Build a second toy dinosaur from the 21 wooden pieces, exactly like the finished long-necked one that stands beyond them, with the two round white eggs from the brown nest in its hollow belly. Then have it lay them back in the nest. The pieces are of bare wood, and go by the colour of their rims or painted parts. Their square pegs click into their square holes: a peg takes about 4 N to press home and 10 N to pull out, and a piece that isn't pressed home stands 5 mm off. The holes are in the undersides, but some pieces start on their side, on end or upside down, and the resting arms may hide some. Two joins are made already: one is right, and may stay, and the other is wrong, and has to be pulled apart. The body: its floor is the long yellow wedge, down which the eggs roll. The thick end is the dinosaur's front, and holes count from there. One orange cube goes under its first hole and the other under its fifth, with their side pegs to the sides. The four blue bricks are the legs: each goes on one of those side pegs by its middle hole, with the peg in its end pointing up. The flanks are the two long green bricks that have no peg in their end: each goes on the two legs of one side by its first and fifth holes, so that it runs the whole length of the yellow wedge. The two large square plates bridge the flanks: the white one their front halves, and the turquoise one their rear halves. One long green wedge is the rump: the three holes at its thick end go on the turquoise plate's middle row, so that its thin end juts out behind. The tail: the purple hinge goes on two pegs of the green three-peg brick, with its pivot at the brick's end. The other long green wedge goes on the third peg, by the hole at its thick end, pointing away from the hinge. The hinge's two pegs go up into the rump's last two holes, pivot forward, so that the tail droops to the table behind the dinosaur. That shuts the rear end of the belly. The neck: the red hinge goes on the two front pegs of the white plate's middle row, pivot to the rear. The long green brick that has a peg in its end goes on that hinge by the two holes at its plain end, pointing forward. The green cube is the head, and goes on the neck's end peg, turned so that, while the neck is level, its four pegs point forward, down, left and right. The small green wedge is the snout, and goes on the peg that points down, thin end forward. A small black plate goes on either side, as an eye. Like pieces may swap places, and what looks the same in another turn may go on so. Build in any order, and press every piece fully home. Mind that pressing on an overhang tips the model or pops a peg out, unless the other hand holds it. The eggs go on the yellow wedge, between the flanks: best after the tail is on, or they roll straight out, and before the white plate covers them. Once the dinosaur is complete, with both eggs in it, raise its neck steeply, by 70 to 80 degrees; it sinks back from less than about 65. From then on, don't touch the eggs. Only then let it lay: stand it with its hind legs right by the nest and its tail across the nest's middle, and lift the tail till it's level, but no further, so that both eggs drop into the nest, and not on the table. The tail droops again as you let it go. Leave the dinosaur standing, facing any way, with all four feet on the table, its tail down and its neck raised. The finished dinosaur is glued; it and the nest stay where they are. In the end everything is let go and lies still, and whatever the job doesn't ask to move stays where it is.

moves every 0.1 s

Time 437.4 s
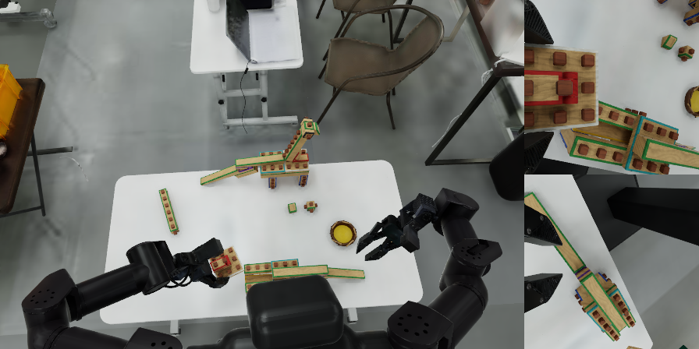C562 R580808335439573468425461553033e618729301 L467822331546586520542498409095e386712276

L530488492501513500490
L532488490501514500490
L531487492501513499490e507507512
L530489492501513499490e509508513
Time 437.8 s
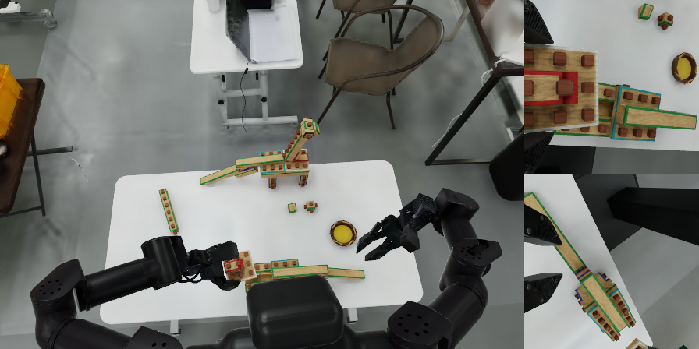C562 R580808335439573468425461553033e618729301 L480817327549586510522499403095e389714282

L534490491500514499490
L531491490500512499490
L521504497502508499490
L513517497501505500490
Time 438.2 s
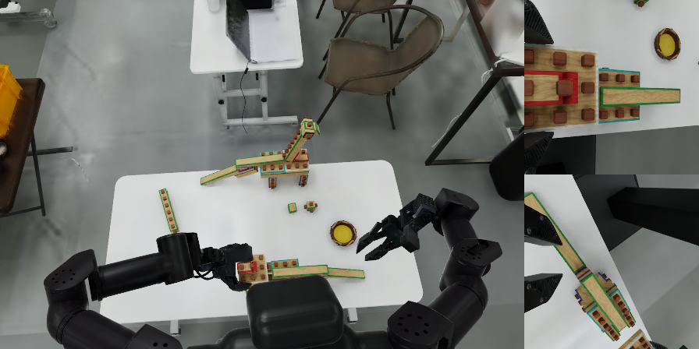C562 R580808335439573468425461553033e618729301 L489816326551586505509500400095e393716288

L509521494499504501490
L508516495499504500490
L504513498
L501512498
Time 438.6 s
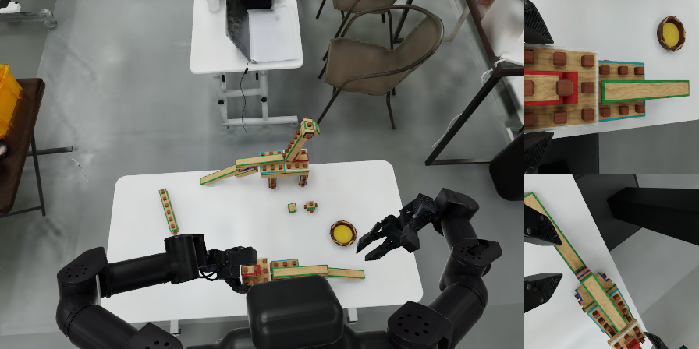C562 R580808335439573468425461553033e618729301 L492823324551586501505499400095e396720291

L500510498
L501508499
L500508500
L500508499e501507497
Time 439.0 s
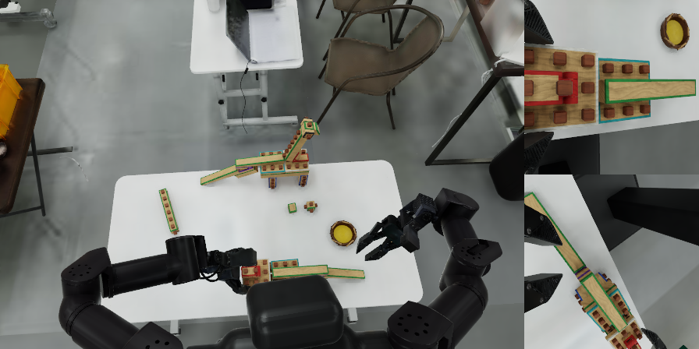C562 R580808335439573468425461553033e618729301 L492826324551586501504499400095e397722291

L500508499e501507497
L501505499
hold
L502499501
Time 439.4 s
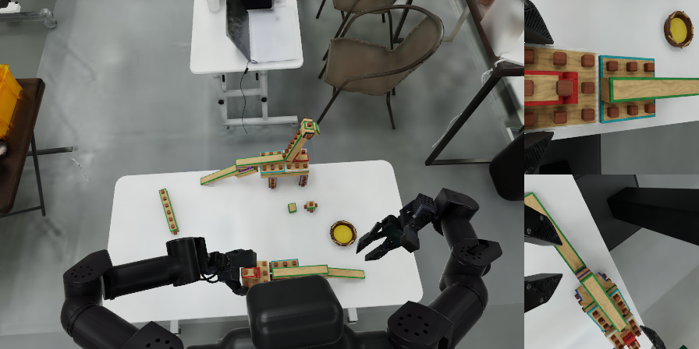C562 R580808335439573468425461553033e618729301 L492828324551586501504499400095e397723290

L501499501
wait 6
L503500499501499500490
L505501497501498500490
L507501495
L505500497
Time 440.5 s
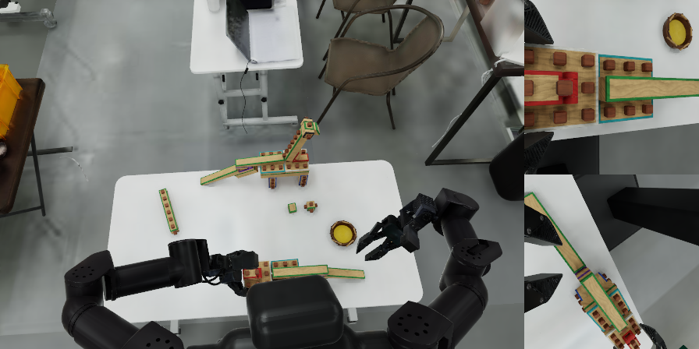C562 R580808335439573468425461553033e618729301 L493829323551586503506500400095e398724290

L503499499
hold
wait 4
L500501500500499500490
L499502500
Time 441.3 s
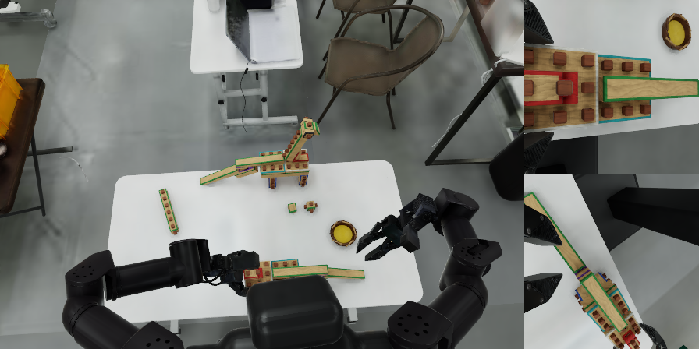C562 R580808335439573468425461553033e618729301 L494829323551586503507500400095e398724291

L499502499
L499502500
L499503500
L500503500
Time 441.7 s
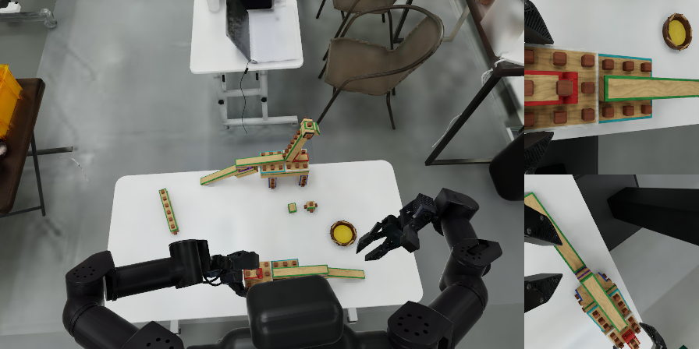C562 R580808335439573468425461553033e618729301 L494829323551586503507500400095e398725290

L500503500
L499503500
L500500500
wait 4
L499500499
hold
L499501499
L500501499
L500501500
L499501501
hold
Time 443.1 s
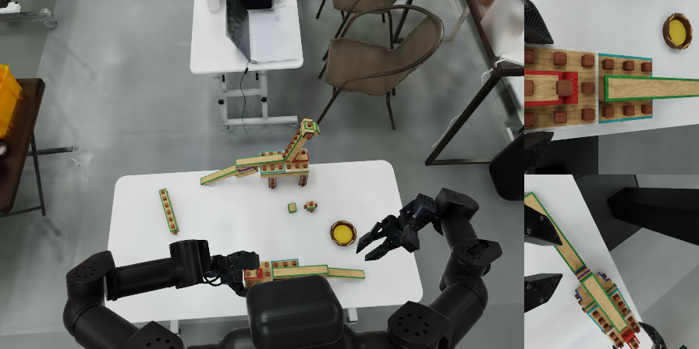C562 R580808335439573468425461553033e618729301 L494830323551586503507500400095e398725290

L498501501
L497501500
L497501499
L497501498
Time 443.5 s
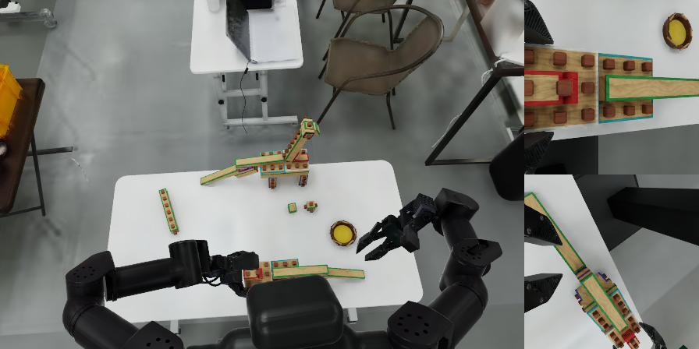C562 R580808335439573468425461553033e618729301 L494829323551586503507500400095e398725290

L499501498
L500501498
L501502499
L501502500
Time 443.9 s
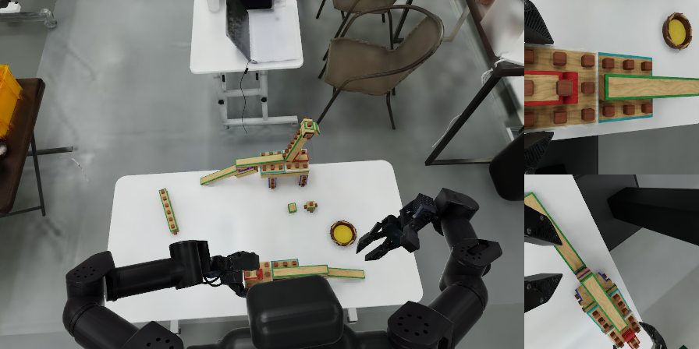C562 R580808335439573468425461553033e618729301 L494830323551586503507500400095e398725290

L499503500
L499503500
L499502500
hold
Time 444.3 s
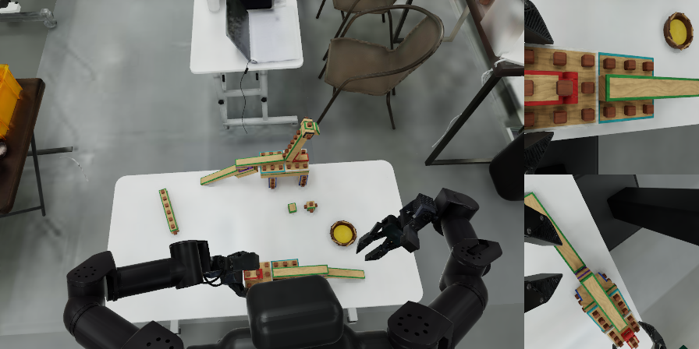C562 R580808335439573468425461553033e618729301 L494830323551586503507500400095e398725290

hold
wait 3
L499501500500500500514
L500500500500500500509
L498496500500500500508
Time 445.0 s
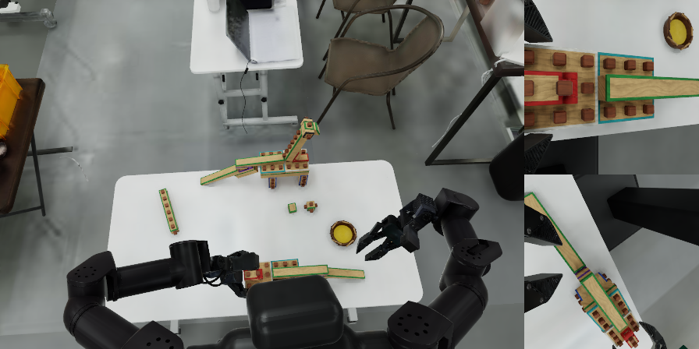C562 R580808335439573468425461553033e618729301 L494830323551586503507500400100e398725290

L496493500500500500505
L494491500
L494491500
L494490501
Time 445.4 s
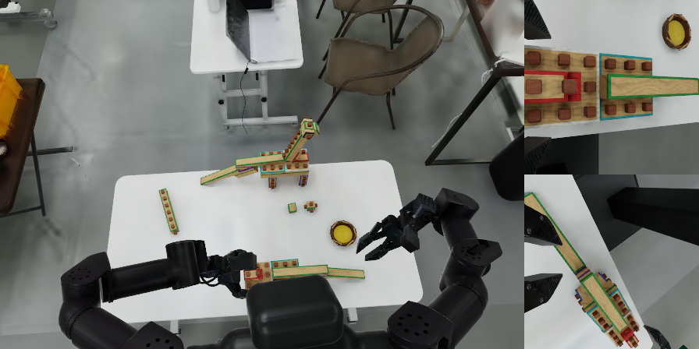C562 R580808335439573468425461553033e618729301 L492827322551586503507500400103e396723289

L494490501
L496493501
L497494501
L496492500
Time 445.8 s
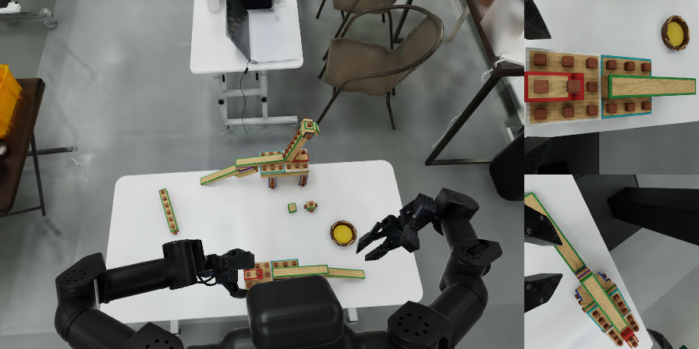C562 R580808335439573468425461553033e618729301 L490825322551586503507500400103e395721288

L494490501
L494490501
L494490501
L495490501
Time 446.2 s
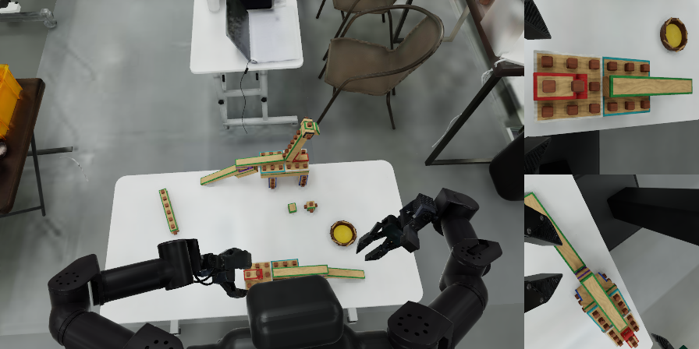C562 R580808335439573468425461553033e618729301 L488822322551586503507500400103e393719286

L495490501
L495490501
L494490501
L495491501
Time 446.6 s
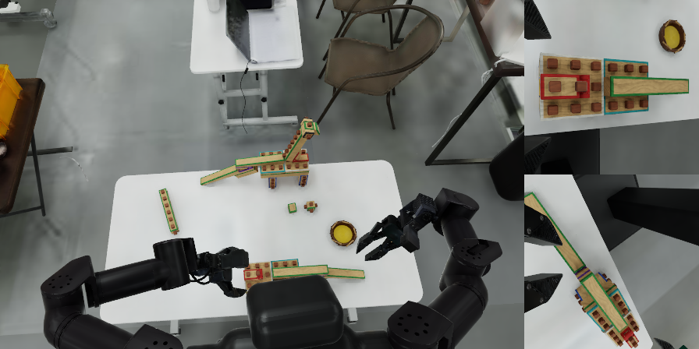C562 R580808335439573468425461553034e618729301 L486818322551586503507500400103e391716284

L495491501
L495491501
L494491501
L494490501
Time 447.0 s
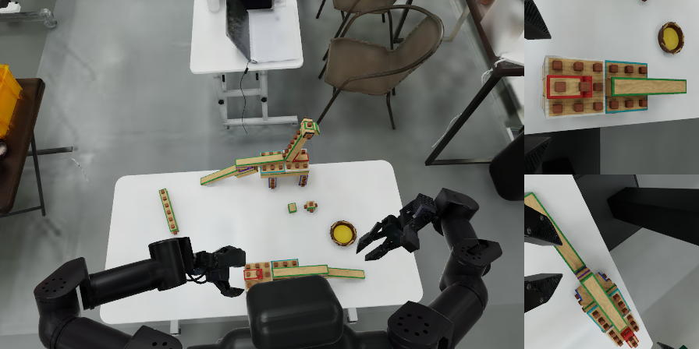C562 R580808335439573468425461553034e618729301 L485815322551586503507500400103e390715283

L494490501
L495490501
L495490501
L495490501
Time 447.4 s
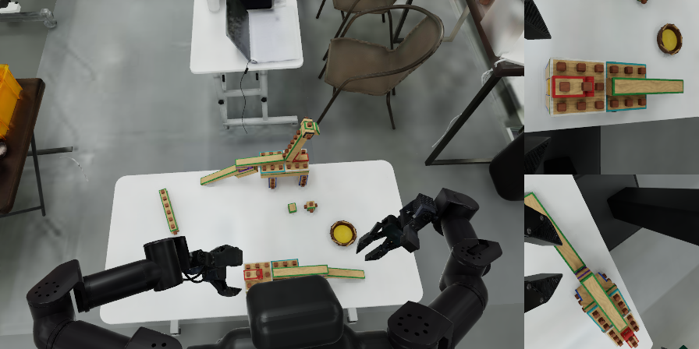C562 R580808335439573468425461553034e618729301 L483811322551586503506500400103e388713281

L495492501
L501496501500500502460
L506499501500500503460
L512498501500500503460
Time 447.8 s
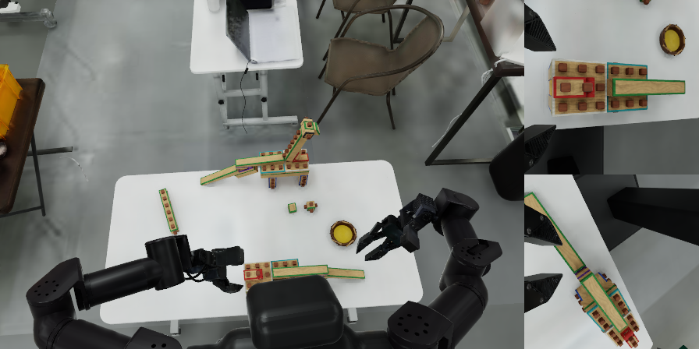C562 R580808335439573468425461553034e618729301 L482810322549587503507500400083e388712281

L512499501500500503460
L510498501500501502460
L509499501500501502460
L510500502500500503460e509509511
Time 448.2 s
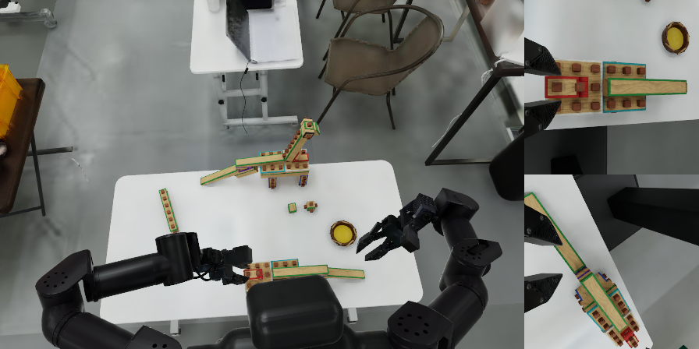C562 R580808335439573468425461553034e618729301 L486811322544590503507499400024e392714287

L512500501500500503470e511510513
L513500499500500503483
L509500499
L510499499500501502500
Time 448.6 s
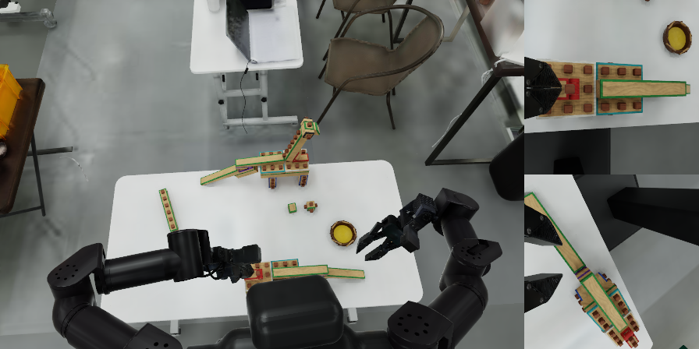C562 R580808335439573468425461553034e618729301 L490811323541591503507500400000e395716291

L509501499499500504500
L512500500500500504500
L512500501500501503500
L509500500
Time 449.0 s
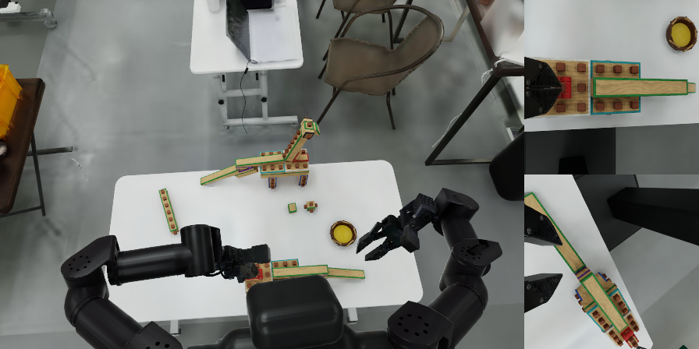C562 R580808335439573468425461553034e618729301 L494811323536593502507500400000e401719298

L508501501500500502500
L508501501500499504500
L512501499500500504500
L512500500500501503500
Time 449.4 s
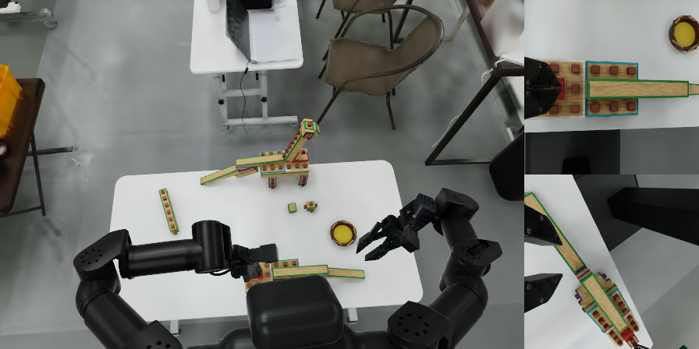C562 R580808335439573468425461553034e618729301 L497812323531595502507500400000e406721302

L509500499
L505502501
L501504500
L499505499
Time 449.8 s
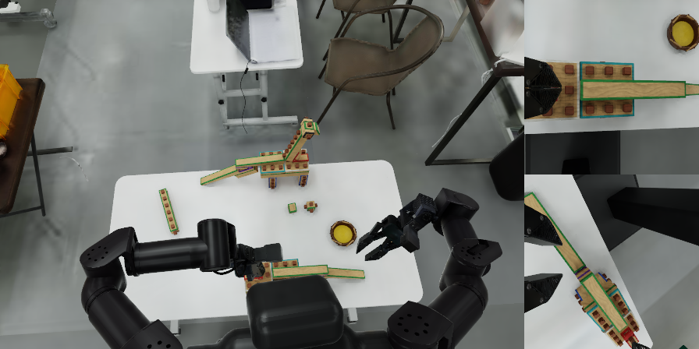C562 R580808335439573468425461553034e618729301 L498812324531595502507500400000e408722304

L499505497499500501500
L497505497
L497505497499500501500
L496505497499499502500
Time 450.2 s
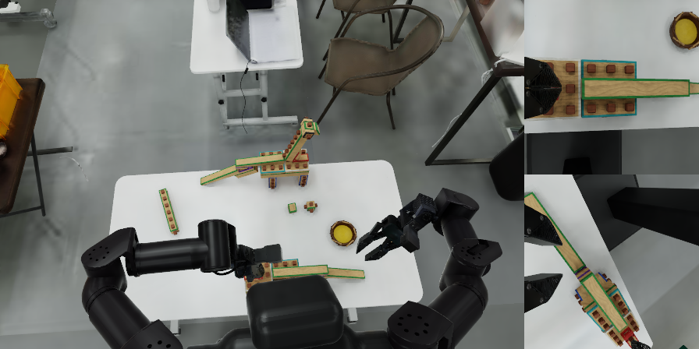C562 R580808335439573468425461553034e618729301 L498814323530595502507500400000e409723304

L495505497
L494506497
L493507496
L493509496
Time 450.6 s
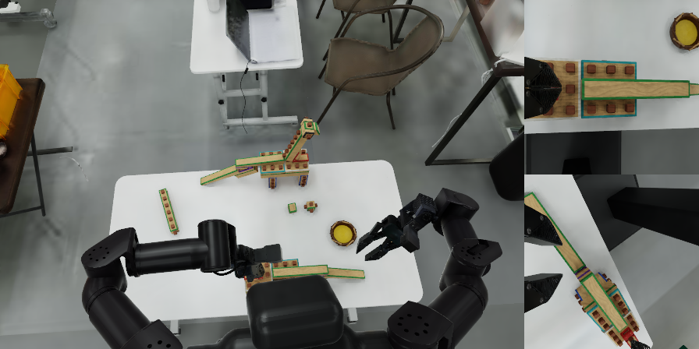C562 R580808335439573468425461553034e618729301 L498814324530595502507500400000e409723303

L493511496
L492512495498499503500
L490512494497499504500
L489513494498499504500
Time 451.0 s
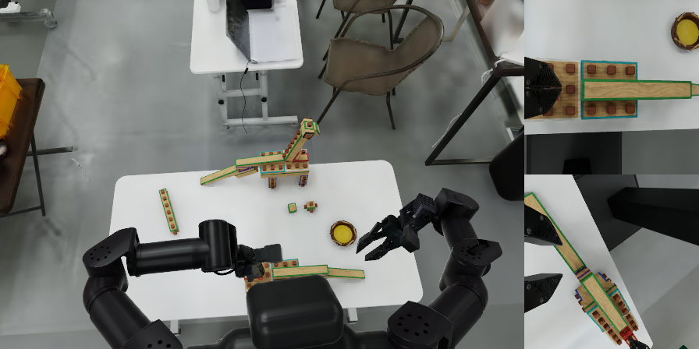C562 R580808335439573468425461553034e618729301 L498815324530595502507500400000e409723304

L489513493498499503500
L489513493498499503500
L500500500500500500500
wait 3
R497504506498507501500 L499500500
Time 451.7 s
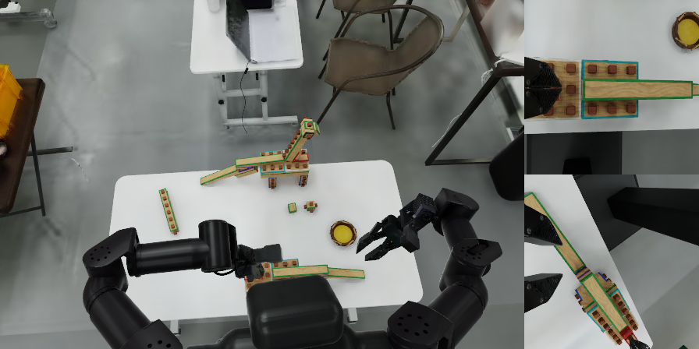C562 R580808336439572469426461555034e619729300 L498815324530595502508500400000e409723303

R494508512497514502500 L500500500
R492512513496518502535 L496486502500499497500
R491513513496519502535 L492472503500498494500
R492513512496518503527 L492477509500496488500
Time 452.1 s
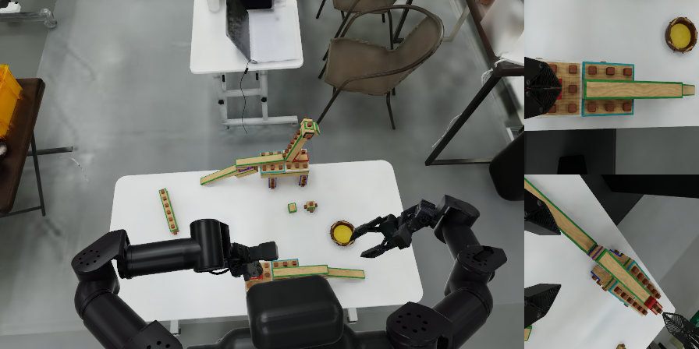C562 R576812343430569482444462574062e621730296 L497809325537593502509499400000e404720300

R492513511496518503511 L496489512500495484500
R491514512496519502500 L492501509499494484540
R491513511496518502500 L494504507498494483540
R491512511496518503500 L494506507497494483540
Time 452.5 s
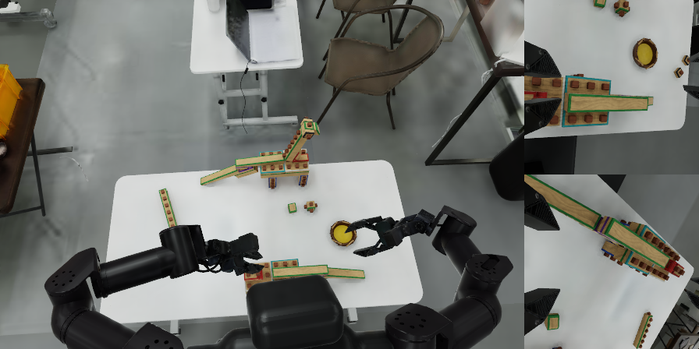C562 R573817349425566499468464588068e625730290 L498806330560580506515497401031e394719287

R491513512496518503500 L494507507498494484538
R491513512496518502500 L495507507498494484526
R491513512496518502500 L496507506497495483515
R490512511496518503500e504504485 L496507507498495483505
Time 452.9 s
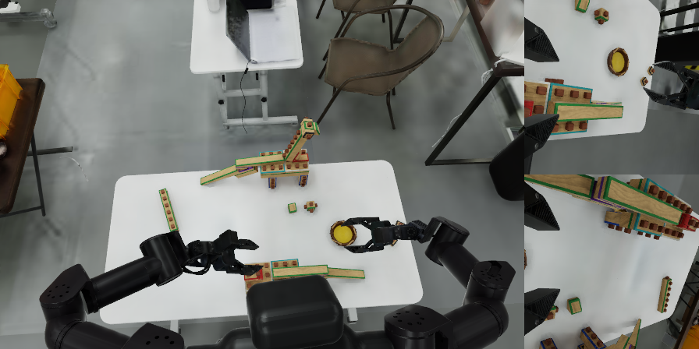C562 R570821356425564515491468594068e628729286 L498806333576564509519492402062e391721280

R490513511495518503500e503506485 L496507508498494483500
R489513511495519503500 L497506508497494483500
R490513511496519503500 L498506508498495483500
R490512511496518503500 L499506508498495483500
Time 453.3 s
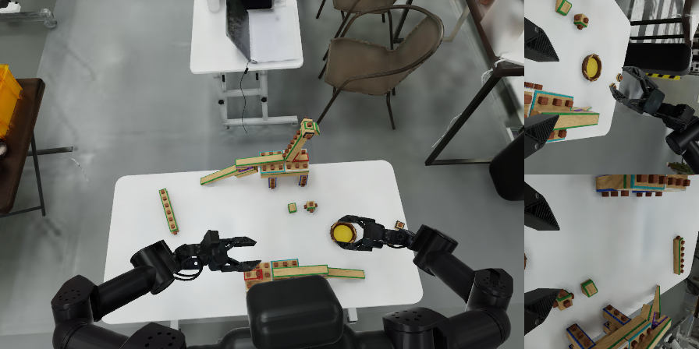C562 R566827363430563534522474594068e628731281 L497806338590540516523485404062e394729277

R490513512496518503500 L499506508498494483500
R488512513496518503500 L500506509498494483500e520534493
R487513512496518503500 L501506508498495483500e524536493
R487512513496518503500 L501505509498495482500
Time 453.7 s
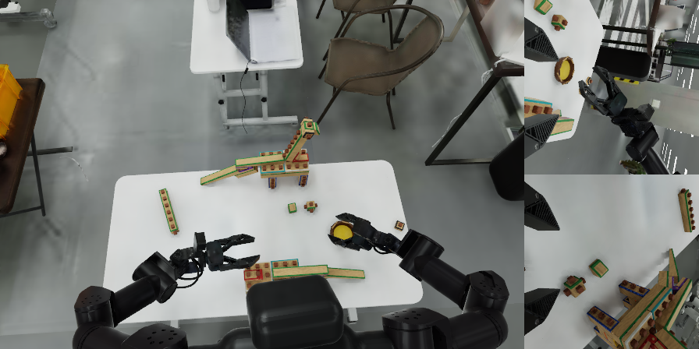C562 R563832369440563549548480585068e627734280 L497806342596516522525478406062e402742276

R487513512496518503500 L501505509498495482500
R486512513497518503500 L502505509498494483500
R486512513496518503500 L503505509499494483500
R486512513496518504500 L503504505499497490500
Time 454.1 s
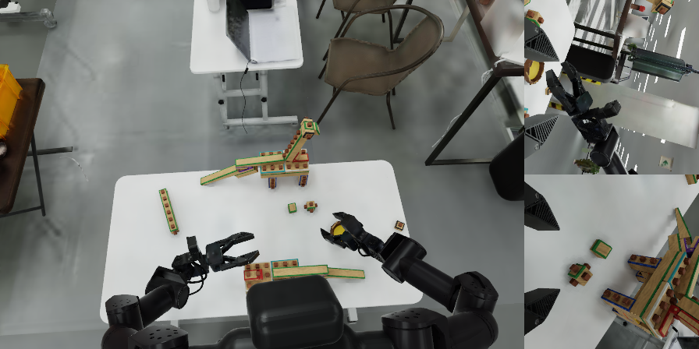C562 R559837375453564560570486570068e623739281 L497807346596493528525471408062e415754275

R487511514497518504500 L503504501499498497500
R487513513496518503500 L499500502
R488513514496518503500
R487512515496518503500e475523501
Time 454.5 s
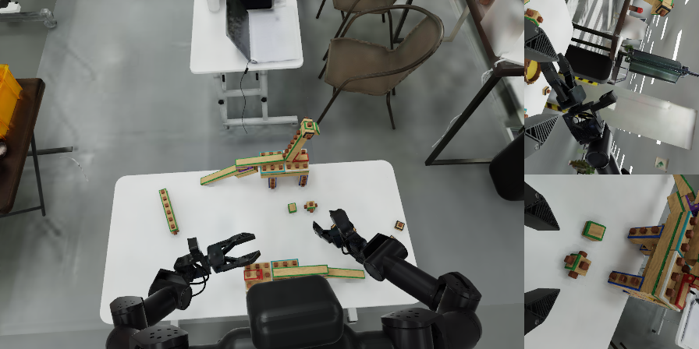C562 R556841381466566567585491552068e617745282 L497808346595492529525471408062e417755275

R488513515496519503500e472524501
R490508508498511503500
R491508506498509503500
R496509508498512502500
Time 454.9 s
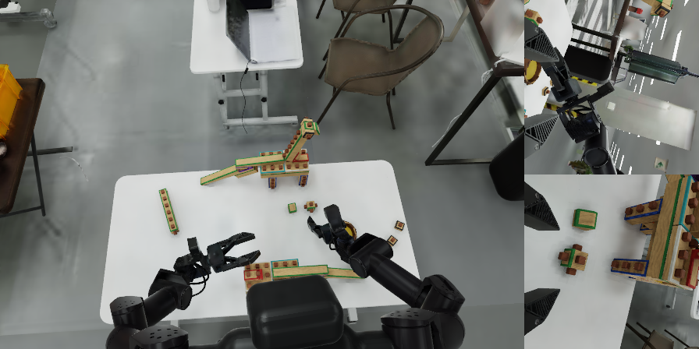C562 R554845385478568570594495535068e609752282 L497808346595492529526470408062e417755275

R491508508498511502500
R494505504498506501500
R496504504498506501500
R498503507499507501500
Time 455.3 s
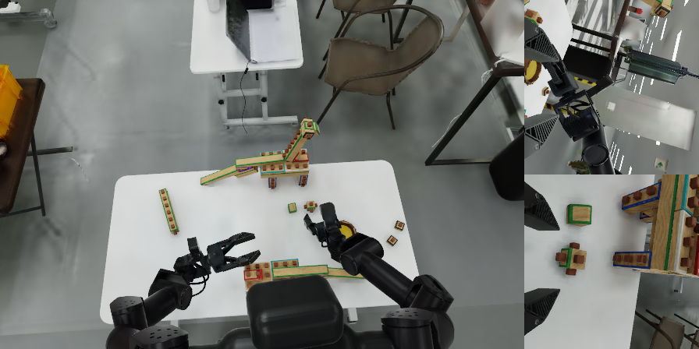C562 R552848388486569571598497522068e603755284 L497808346595492529526470408062e417755275

R495503507499507502500
R496503506499507501500
R495503507499506501500
R495503505499505502500
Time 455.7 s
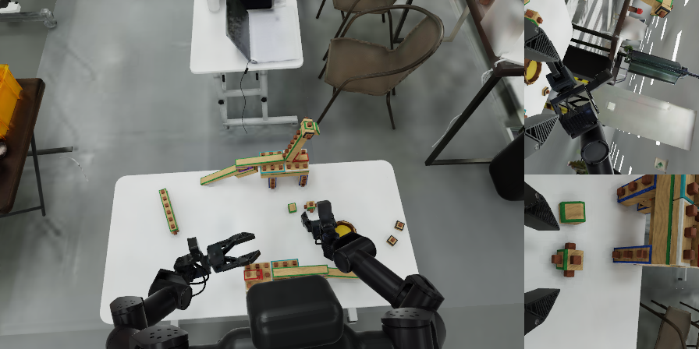C562 R550849390491570571599499514068e598757285 L497808346595492529526470408062e417755275

R498501504500503501500
R499500502
hold
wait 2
R499508509
